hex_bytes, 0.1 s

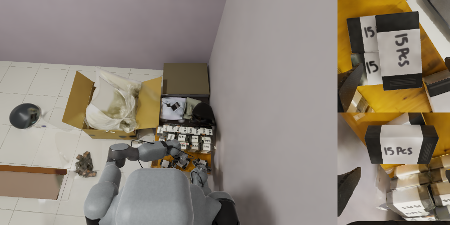R 239 1377 230, 24 87 43, -88 0 48, 99. L 66 1409 245, 14 98 -11, -61 -1 -80, 92. Camera 1469, -1 90 43, 100 1 0

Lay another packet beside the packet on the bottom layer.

8008008008008008000007F28087738088007F6000
